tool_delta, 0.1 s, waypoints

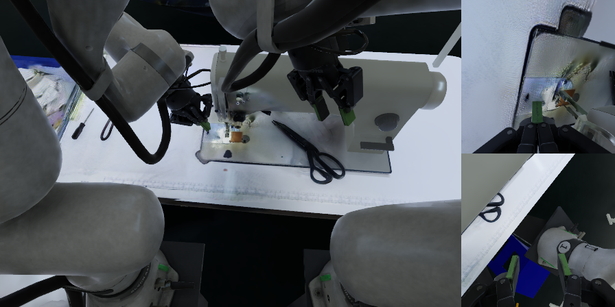R 177 461 350, 42 83 -37, 56 -56 -61, 53. L -85 687 497, 45 89 -5, 88 -43 18, 0. Camera 723, -2 86 51, 100 3 0

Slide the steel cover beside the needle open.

R458471561506518527500 L499500498500500500500
